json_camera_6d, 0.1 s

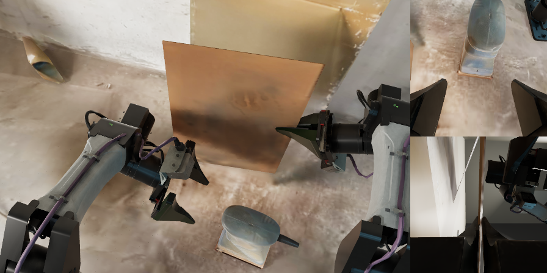R 150 -14 860, -90 -3 43, -20 91 -37, 3. L -16 126 902, 90 42 14, -29 80 -52, 86. Camera 1029, 0 -42 -91
{"right": {"position": [0.150, -0.014, 0.860], "rotation": [0.385, 0.423, 0.821, -0.205, 0.906, -0.371], "gripper": 0.003}, "left": {"position": [-0.016, 0.126, 0.902], "rotation": [0.334, -0.428, -0.840, -0.292, 0.800, -0.524], "gripper": 0.086}}

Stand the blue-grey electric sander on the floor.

{"right": {"position": [0.153, 0.001, 0.885], "rotation": [0.415, 0.476, 0.775, -0.190, 0.879, -0.438], "gripper": 0.000}, "left": {"position": [-0.005, 0.138, 0.906], "rotation": [0.274, -0.348, -0.896, -0.378, 0.818, -0.434], "gripper": 0.087}}
